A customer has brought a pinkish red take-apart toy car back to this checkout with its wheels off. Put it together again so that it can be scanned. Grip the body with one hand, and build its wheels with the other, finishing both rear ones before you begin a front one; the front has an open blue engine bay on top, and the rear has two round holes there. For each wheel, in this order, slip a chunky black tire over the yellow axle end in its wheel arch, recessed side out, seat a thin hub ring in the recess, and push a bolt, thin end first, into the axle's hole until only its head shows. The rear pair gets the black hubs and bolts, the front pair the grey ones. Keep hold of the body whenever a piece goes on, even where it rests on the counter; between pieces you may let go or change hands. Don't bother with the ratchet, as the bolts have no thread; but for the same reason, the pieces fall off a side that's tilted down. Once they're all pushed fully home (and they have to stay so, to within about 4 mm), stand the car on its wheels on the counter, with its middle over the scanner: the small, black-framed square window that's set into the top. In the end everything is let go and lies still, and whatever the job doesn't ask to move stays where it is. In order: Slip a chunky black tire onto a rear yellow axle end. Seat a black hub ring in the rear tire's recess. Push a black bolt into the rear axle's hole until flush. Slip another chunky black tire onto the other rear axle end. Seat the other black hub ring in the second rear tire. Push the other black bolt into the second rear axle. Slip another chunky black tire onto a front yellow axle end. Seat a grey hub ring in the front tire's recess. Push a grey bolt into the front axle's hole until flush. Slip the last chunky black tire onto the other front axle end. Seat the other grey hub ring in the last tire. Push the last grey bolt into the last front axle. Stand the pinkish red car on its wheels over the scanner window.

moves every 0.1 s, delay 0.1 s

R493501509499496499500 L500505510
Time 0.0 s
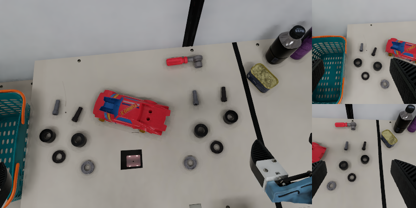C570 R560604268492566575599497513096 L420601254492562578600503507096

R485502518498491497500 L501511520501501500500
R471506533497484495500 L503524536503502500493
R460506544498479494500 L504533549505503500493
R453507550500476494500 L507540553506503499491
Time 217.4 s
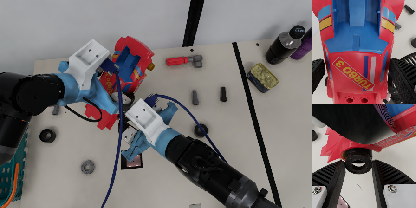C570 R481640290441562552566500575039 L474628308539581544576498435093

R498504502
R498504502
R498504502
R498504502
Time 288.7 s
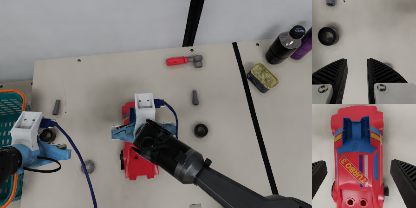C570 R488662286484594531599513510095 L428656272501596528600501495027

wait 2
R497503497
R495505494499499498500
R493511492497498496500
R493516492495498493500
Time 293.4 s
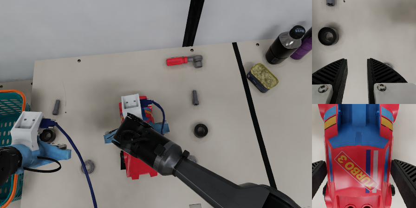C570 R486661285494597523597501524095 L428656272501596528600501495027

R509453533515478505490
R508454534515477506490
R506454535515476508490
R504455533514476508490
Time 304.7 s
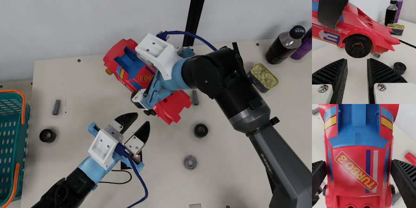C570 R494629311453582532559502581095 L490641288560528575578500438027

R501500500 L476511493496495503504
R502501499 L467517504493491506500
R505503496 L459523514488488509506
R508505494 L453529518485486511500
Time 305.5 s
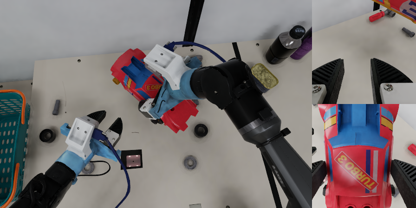C570 R500633305454584530559503581095 L464652295532555577592502461039

R531513481503500501490 L438529514473482510506
R533514480 L437528507472482509500
R534514479 L437524498470482507507
R534515479 L436521491469482505505
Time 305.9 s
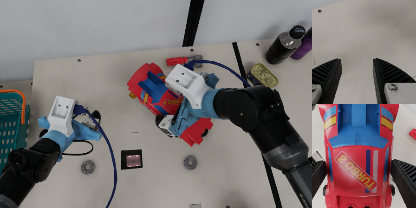C570 R512638296454583531559502581095 L443660299510577563598502481047

R528513484 L437517482468482503507
R521511488 L440513475467482501505
R511506496 L449513471468484499508
R504502501 L455514469469486498505
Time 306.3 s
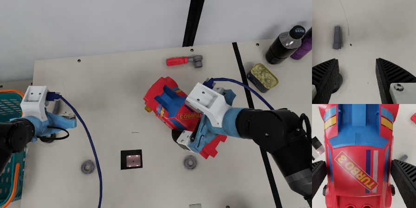C570 R520642289453583531558502581095 L421663294497593535600502503056

R501500504 L464516469471488496500
R500499505 L470516469472490495500
R500500504 L484518477479494495500
R500500503 L495520486485498496500
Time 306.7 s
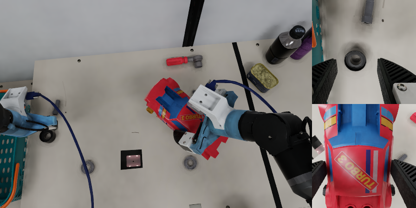C570 R520642290453582532558502581095 L409668285497600508598501517058

R500501502 L502515493492500497500
L504508496495501498500
L505502497497502499500
L505501498497502499500
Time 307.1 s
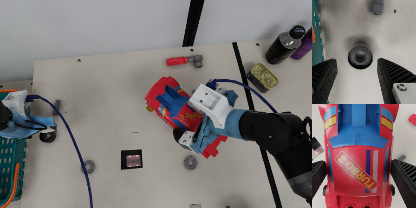C570 R520642290452582533558501581095 L409671284498600503598501518058

L504501498497502499500
L504501497498501499500
L504501497
L503501498
L503500498
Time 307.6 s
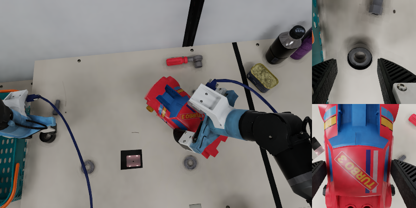C570 R520642290452582533558501581095 L409671284499600503598501517058

L501500499
L501500500
hold
hold
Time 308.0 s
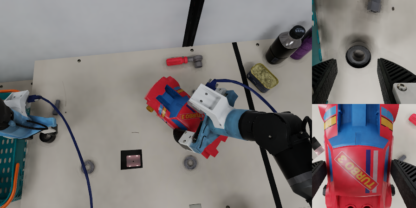C570 R520642290453582533559502581095 L410671284499600502599501517058

L500508501498500499500
L500516501497500499500
L500518501497501499500
L499517501
L499513501
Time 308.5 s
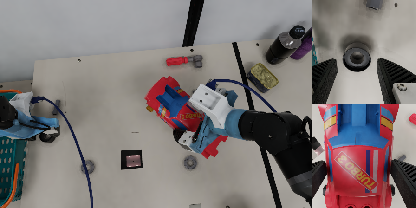C570 R520642290453582533559502581095 L410676283500600497599500516058

L499510502
L499507500
L499505500
L499504500500499500472
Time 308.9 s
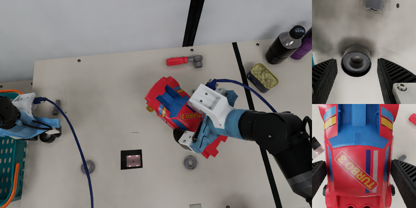C570 R520642290453582533559502581095 L410678284500600498599500516058

L499504500500499500472
L499503500500499500484
L499503500500500500486
L499503500500500500486
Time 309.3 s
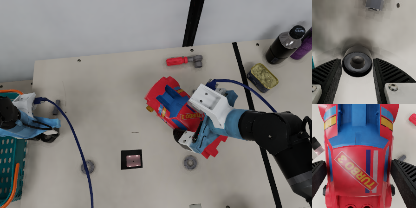C570 R520642290453582533559502581095 L410678284500600497599500516044

L500503500500500500486
L500493500501500500490
L500482500503500500490
L514473507511504501490
L527464513518509502490
L541461517524513501490
L549462520527515501490
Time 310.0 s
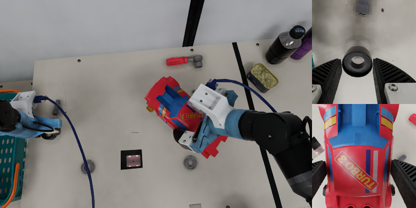C570 R520642290453582533559502581095 L417670287499599512600500509044

L558466519530518499490
L565469518532520498490
L570468512533521496490
L572465508533521495490
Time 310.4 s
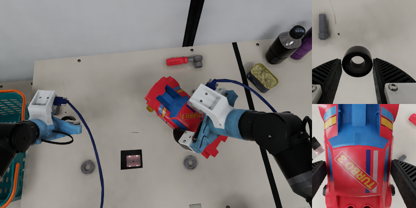C570 R520642290453582533559502581095 L437663292507590543599499487044

L571461499533520492490
L570458493532520490490
L567455485531519489490
L564454480529519488490
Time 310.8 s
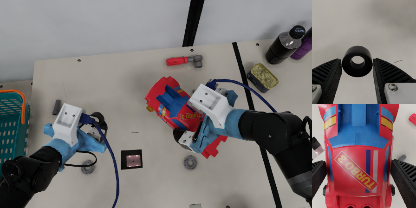C570 R520642290453582533559502581095 L460654289527570566593499463044

L557456481526517487490
L552458483523515488490
L546461488519513489490
L543464491516512490490
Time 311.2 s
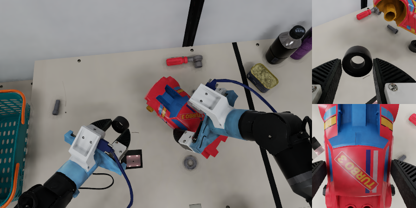C570 R520642290453582533559502581095 L478644283547549574585499447044

L533472500511508493490
L524481507506505495490
L514488508503502498490
L509487506502501498490
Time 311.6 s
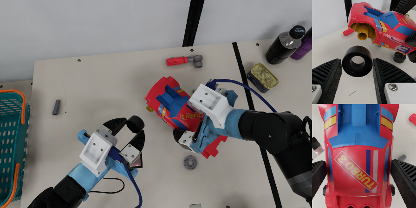C570 R520642290453582533559502581095 L486641284554542573581499441044

L505486504503501498490
L504486503503501498490
L503487503502500498490
L503487503503500498490
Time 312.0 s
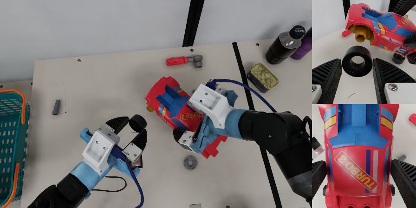C570 R520642290453582533559502581095 L487640284554541573580500441044

L502489503
L501493501
L501495501
L501496500
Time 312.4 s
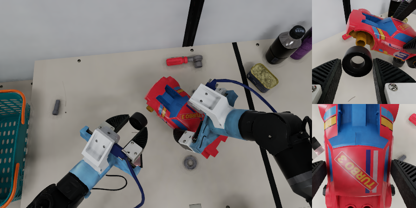C570 R520642290453582533559502581095 L487638285555539574581499441044

L501497500
L500498500
hold
hold
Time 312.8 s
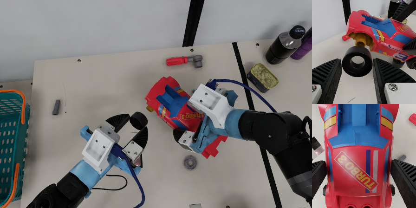C570 R520642290453582533559502581095 L488637285555539574581500441044

hold
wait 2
L502501502499500501490
L504501503
L505502504
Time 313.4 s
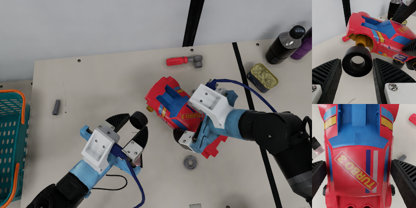C570 R520642290453582533559502581095 L488636285555537575581500441044

L506506504498501502490
L507509504497501503490
L507509504496501503490
L505510504496501503490
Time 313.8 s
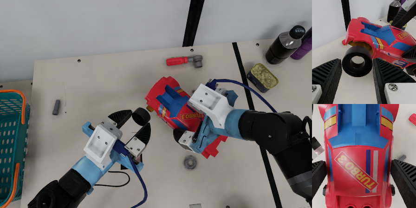C570 R520642290453582533559502581095 L490635287555537574580500440044

L504511503497500503490
L503511502497500502490
L502510502497500502490
L502508501497500501490
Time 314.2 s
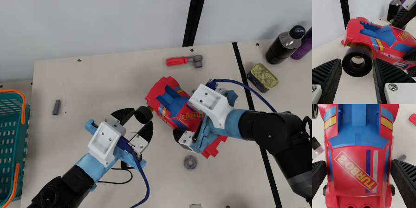C570 R520642290453582533559502581095 L491636288555538574580500440044

L501508501
L500508500498500502490
L500509500498500502490
L500508500498500502490
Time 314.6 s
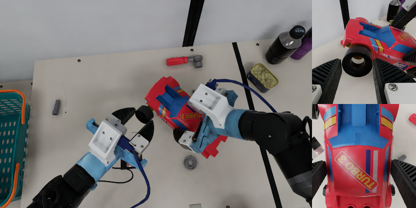C570 R520642290453582533559502581095 L491636288555538574580500440044

L500507500
L500505500
L500503500
hold
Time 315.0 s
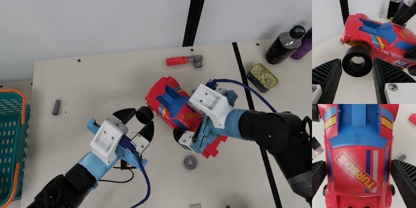C570 R520642290453582533559502581095 L491638288555540573580500440044

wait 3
L501499500
L501498500
L501497501
L501497501
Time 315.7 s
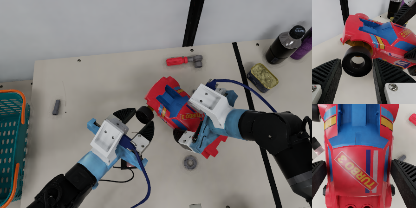C570 R520642290453582533559502581095 L491637289555540573580500440044

L502497502
L502498502
L502499501
L501499501
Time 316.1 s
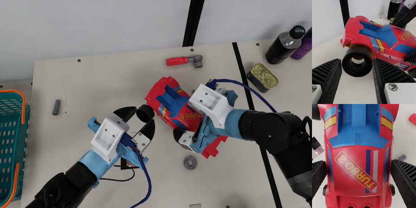C570 R520642290453582533559502581095 L492636289555540573580500440044

hold
hold
hold
hold
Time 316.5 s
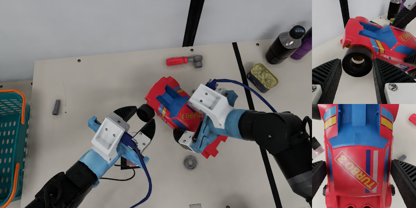C570 R520642290453582533559502581095 L492636290555540573580500440044

L500501500
L501502501501499499490
L500503502502499498490
L500502503503500498490
L499503502504500497490
L499504501504500497490
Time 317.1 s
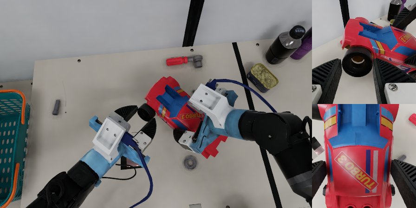C570 R520642291453582533559502581095 L493637290556538574580500440044

L499505501504500497490
L499504501504500496490
L499503501504500496490
L499503501504500496490
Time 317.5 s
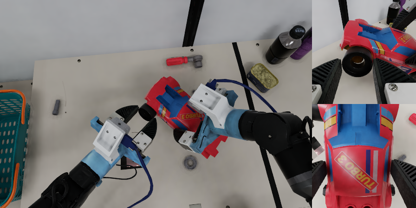C570 R520642290453582533559502581095 L493637291557533575580500440044

L499503501504500497490
L500503502504500497490
L500502502504500496490
L500502502505500496490
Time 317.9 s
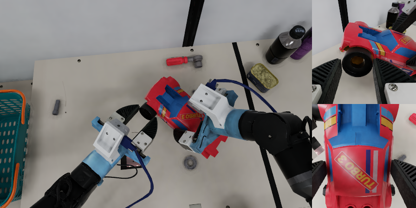C570 R520642290453582533559502581095 L494638292558528576580500439044

L499502500504500497490
L498501499
L498501499
L498501499
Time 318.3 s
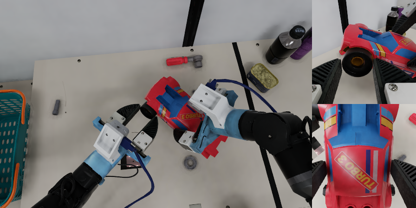C570 R520642290453582533559502581095 L494638292559525577579500439044

L498501499
L498501499
L498501500
hold
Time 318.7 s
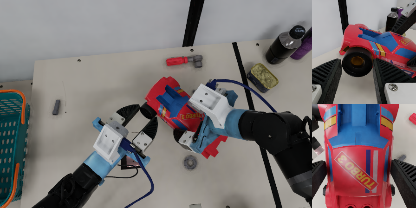C570 R520642290453582533559502581095 L494638292559524577579500439044

hold
hold
hold
L500502501503499497490
L499503502507499494490
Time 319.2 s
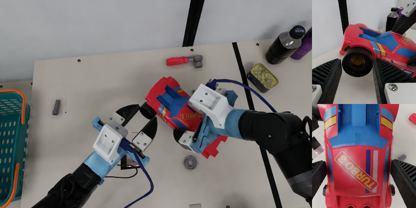C570 R520642290453582533559502581095 L494638292559523577579500439044

L501503504510499492490
L503502505510500492490
L502501504507500495490
L500500503503499497490
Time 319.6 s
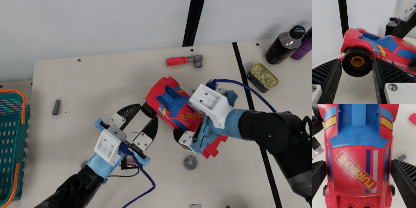C570 R520642290453582533559502581095 L495639293561510579579500439044

L500500501501499499514
L500500501500500500511
L500500501500500500508
hold
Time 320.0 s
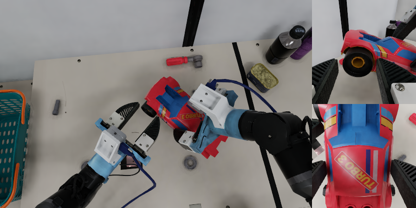C570 R520642290453582533559502581095 L495639293560509579580500439055

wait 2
L496499495
L492499490
L488499486
L487496484
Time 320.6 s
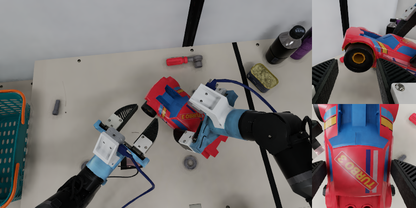C570 R520642290453582533559502581095 L493640291560510579580500440055

L492494489
L496494494
L499495497
L499495498
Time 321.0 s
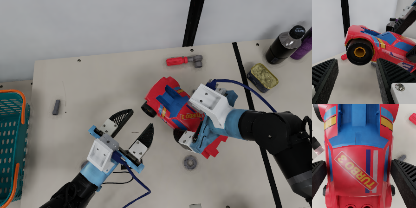C570 R520642290453582533559502581095 L491640289560510579580500440055

L499496498
L500496499
L500497499
L500498499
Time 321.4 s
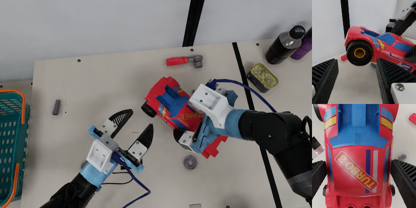C570 R520642290453582533559502581095 L491639288560509579580500440055

hold
hold
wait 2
L494502492
L488504484
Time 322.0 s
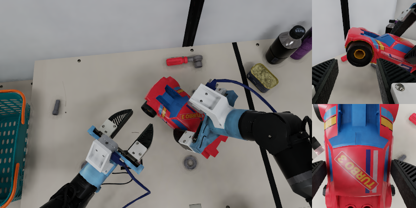C570 R520642290453582533559502581095 L490639288560509579580500439055

L482519489493497505500
L478531498486495510500
L475543504479493515500
L471551505474492518500
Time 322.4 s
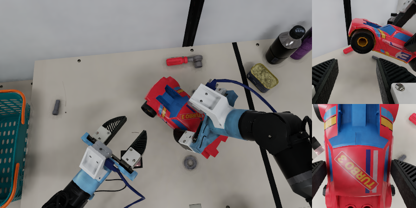C570 R520642290453582533559502581095 L484646285557521580582500442055

L470552505470492520500
L469549506468491521500
L466543500466491521500
L463540493465491520500
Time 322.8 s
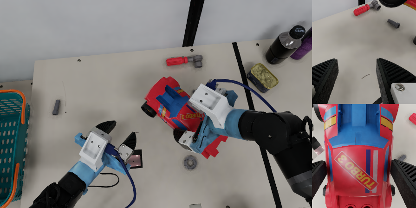C570 R520642290453582533559502581095 L474661286540558571587500450055

L460533482464492519500
L459528473464492519500
L458520464462492518500
L458513458462492517500
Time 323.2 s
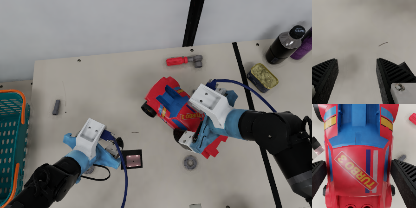C570 R520642290453582533559502581095 L461669279520586546591501459055

L461508455464493515500
L465507454466494513500
L470507456470495511500
L474506458472495509500
